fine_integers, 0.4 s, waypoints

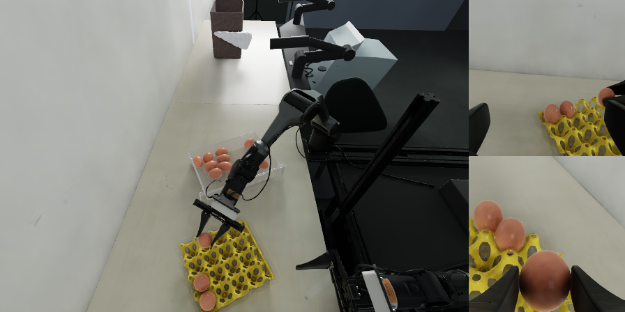R 420 155 106, 45 77 -45, 89 -40 21, 41. L 185 309 224, 99 8 -12, 9 -99 5, 98. Camera 330 399 736, 3 -66 -75, -100 -5 0
41954,15502,10583,-19004,-14173,-13488,4096,18494,30930,22373,-23365,-1593,-20674,9820

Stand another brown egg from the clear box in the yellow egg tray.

43518,19142,9267,-17245,-12681,-12898,3462,18497,30925,22370,-23371,-1599,-20679,9820
